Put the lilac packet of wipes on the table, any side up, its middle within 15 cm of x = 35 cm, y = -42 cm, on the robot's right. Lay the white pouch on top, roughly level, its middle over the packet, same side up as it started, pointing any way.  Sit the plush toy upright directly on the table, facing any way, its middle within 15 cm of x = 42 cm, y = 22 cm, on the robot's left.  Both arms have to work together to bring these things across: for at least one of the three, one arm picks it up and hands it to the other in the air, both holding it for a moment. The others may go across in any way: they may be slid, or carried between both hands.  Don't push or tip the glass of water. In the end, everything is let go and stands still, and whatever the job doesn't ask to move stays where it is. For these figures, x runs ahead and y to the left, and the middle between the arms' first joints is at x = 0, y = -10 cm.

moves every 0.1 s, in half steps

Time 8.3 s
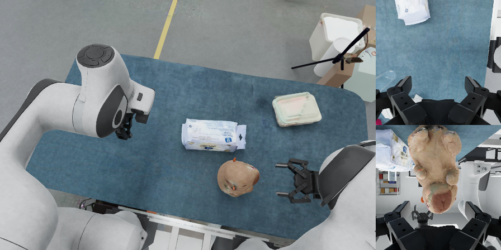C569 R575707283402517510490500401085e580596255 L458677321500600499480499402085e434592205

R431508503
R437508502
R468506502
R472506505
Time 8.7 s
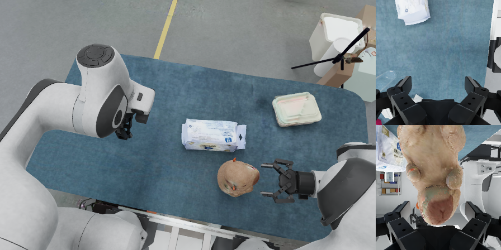C569 R563709283402518511488500401085e577592249 L458677321500600499480499402085e434592205

R472506505
R468506504
R474504505
R483502505
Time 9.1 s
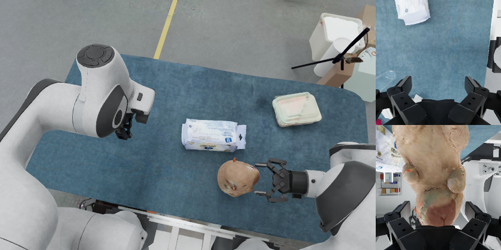C569 R557709284402517512488500401085e576592248 L458677321500600499480499402085e434592205

R480504504
R482506503
R491502504
R492502501
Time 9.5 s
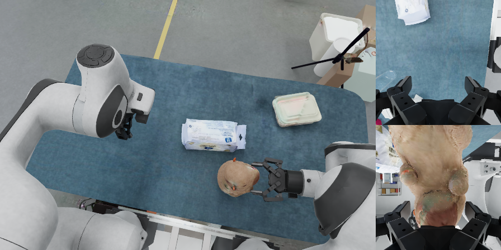C569 R554710284402518511488500401085e575591248 L458677321500600499480499402085e434592205

R488502502
R484504503
R486502503
R494500501500502500460
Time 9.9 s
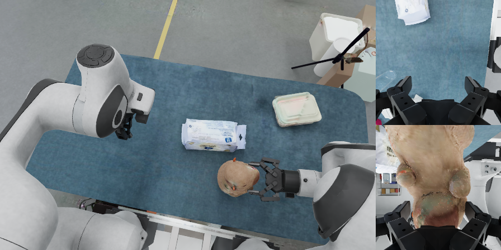C569 R552711284402518511488500401083e575591247 L458677321500600499480499402085e434592205

R500500500500502500460
R502500502500502500460
R502502502500500500460
R500502502500500500460
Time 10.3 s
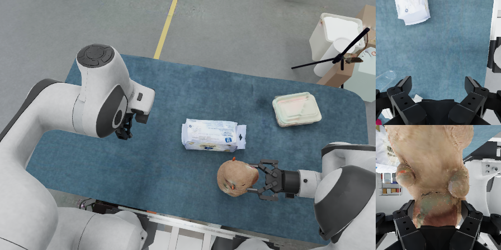C569 R552710284402517512488500401070e575591247 L458677321500600499480499402085e434592205

R500502502500500500460
R500502502500500500460
hold
hold
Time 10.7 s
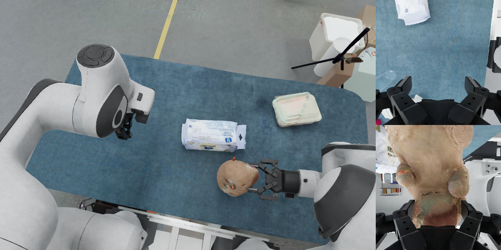C569 R552711285402517512488500401070e575591246 L458677321500600499480499402085e434592205

hold
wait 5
R494468503 L535474502500498500500
R491436508 L572448503500496500500
R477398519 L596432504500494500500
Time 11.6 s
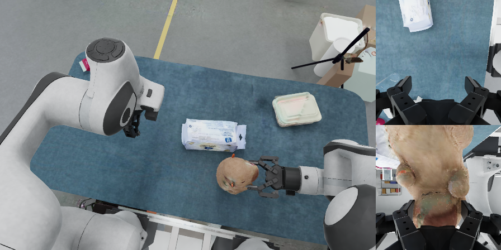C569 R550703287402518512488500401069e576588236 L468670321501600500482500402085e434591206

R470390524 L591438505498494500500
R462412523 L572458505498494500500
R464434523 L568468504
R468444522498498500490 L564474502500496500500
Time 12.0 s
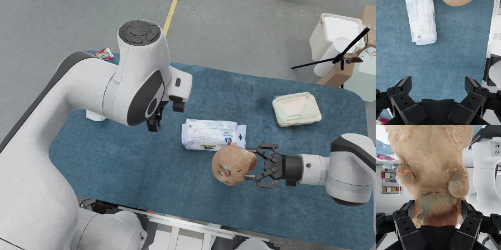C569 R544686292402518512488500401069e579586210 L483661322500600500485500401085e436589211

R463450529 L566480504
R460456536 L570484503498496500500
R458468536 L570490503
R452478539 L570492503500496500500
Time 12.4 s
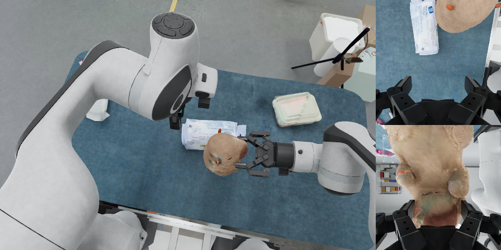C569 R535678300402518512488500401069e578586207 L497658322500600500487500401085e439587217

R449484544 L568492504500494500500
R446492547500498500490 L572494503
R467494531 L544498506
R469494530 L515498503
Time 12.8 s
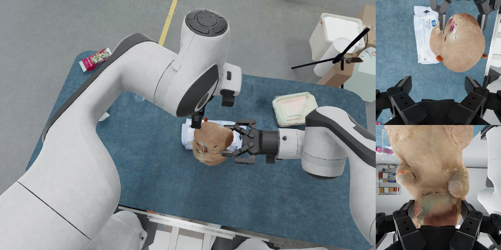C569 R526677308402518511489500401069e576585214 L508658323500600500489500401085e442586223

R464494535 L494498501
R445498545
R460500536
R475496527
